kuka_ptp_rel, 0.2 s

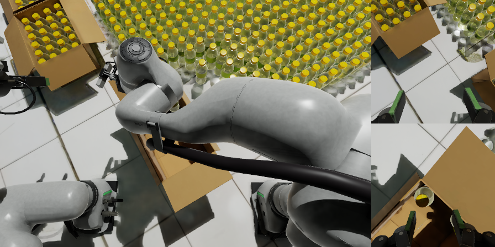R joints 57 12 -1 -114 10 142 -24, 354 172 246, 7 28 -96, 97 -25 -1, 60. L joints 5 -63 7 -161 2 127 10, 349 446 403, 48 1 -88, 1 -100 0, 91. Camera 59 -45 929, 28 4 -96, 1 -100 -4

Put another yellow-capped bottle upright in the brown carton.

R: PTP_REL {A1 -1.29, A2 -0.62, A3 -1.24, A4 -0.32, A5 -0.29, A6 -1.53, A7 1.73}
